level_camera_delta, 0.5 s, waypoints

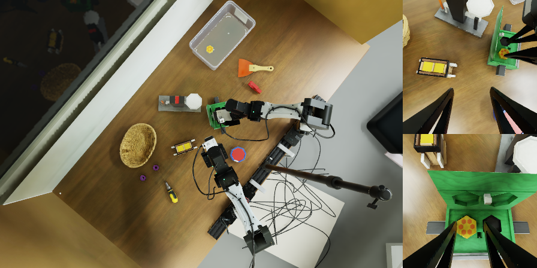R 98 1351 157, -60 80 -10, -22 -4 98, 43. L 43 1276 10, -25 82 51, 90 0 45, 57. Camera 1424, 0 100 6, 100 0 0

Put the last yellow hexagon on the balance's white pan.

R505518496498499495499 L500500500500500500501
